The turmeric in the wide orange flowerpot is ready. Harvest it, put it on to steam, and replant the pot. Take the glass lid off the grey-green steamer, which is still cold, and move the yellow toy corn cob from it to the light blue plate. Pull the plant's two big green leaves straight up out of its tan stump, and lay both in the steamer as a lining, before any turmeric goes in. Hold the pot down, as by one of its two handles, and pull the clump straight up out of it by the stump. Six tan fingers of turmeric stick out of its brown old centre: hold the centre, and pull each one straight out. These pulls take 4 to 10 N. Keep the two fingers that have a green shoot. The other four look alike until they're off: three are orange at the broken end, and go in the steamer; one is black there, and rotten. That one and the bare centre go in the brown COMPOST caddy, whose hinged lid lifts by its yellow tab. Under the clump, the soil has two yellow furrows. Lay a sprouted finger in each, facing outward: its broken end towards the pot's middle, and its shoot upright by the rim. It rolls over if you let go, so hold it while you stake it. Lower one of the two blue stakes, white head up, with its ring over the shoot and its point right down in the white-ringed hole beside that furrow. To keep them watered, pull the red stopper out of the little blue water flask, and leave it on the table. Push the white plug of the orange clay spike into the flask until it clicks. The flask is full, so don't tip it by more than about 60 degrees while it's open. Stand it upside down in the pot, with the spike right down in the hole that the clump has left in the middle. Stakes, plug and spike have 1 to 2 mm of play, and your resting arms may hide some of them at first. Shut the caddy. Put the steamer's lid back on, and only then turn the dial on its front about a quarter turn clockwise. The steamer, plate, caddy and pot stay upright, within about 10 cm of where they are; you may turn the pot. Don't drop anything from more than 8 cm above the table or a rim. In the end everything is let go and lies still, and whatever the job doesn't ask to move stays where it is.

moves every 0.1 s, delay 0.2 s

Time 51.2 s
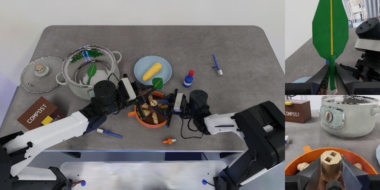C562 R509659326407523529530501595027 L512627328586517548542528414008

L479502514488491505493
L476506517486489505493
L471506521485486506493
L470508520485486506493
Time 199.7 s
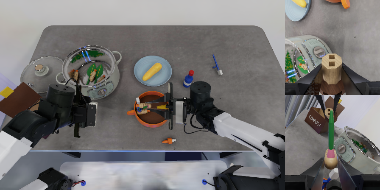C562 R503639314403522511499450587019 L455639314525579556488560421026

L478497504502478490490
L478496504502478490490
L478496504502479490490
L478496503502479489490
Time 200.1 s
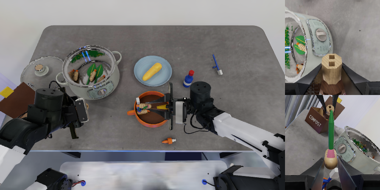C562 R504639314403522511499450587019 L446639313518576562519559422026

L478497503502479489490
L479496503502479489490
L479496503502479489490
L479496503502480489490
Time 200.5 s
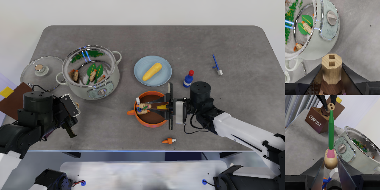C562 R504639314403522511499450587019 L437639314510575566546556430026

L479497503502480489490
L479497503503480489490
L478497503504480489490
L478496503506480489490
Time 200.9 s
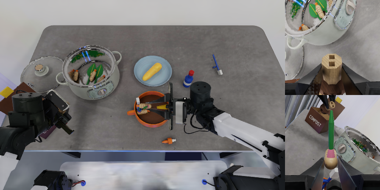C562 R504639314403522511499450587019 L429639314502574567568548445026

L479495503507481489490
L479495503507481489490
L478495504507481489490
L478495504508480490490
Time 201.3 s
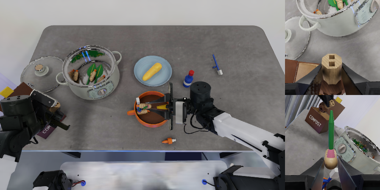C562 R504639314403522511499450587019 L421639313495572569583541463026

L478494504508480490490
L477494503508480490490
L476495503508480490490
L477495503508481490490
